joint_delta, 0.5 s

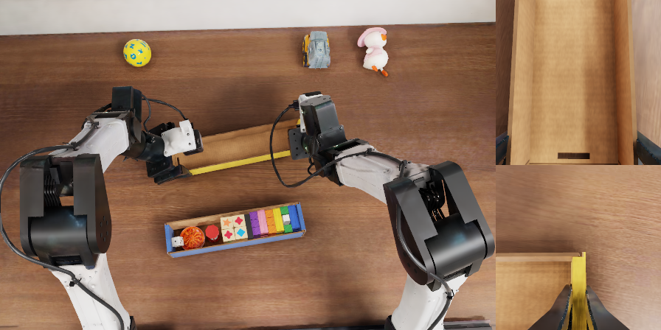R joints 19 113 60 2 5 7, 449 -110 29, 61 12 -78, 18 -98 -2, 11. L joints -1 122 76 -37 32 78, 398 159 14, 10 -54 -84, -98 -18 -1, 73. Camera 33 30 896, 37 -1 -93, -3 -100 0

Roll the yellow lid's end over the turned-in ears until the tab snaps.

R506507504496521503490 L494505501501504503496
